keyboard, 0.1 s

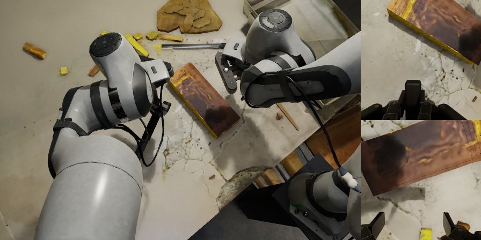R 197 835 386, -3 100 0, -32 -1 95, 90. L -73 796 282, 22 97 -6, 90 -22 -38, 25. Camera 943, 0 95 31, 100 0 0

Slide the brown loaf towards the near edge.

R> a7 w3 e1 L> a4 r3 q1 l1 x25
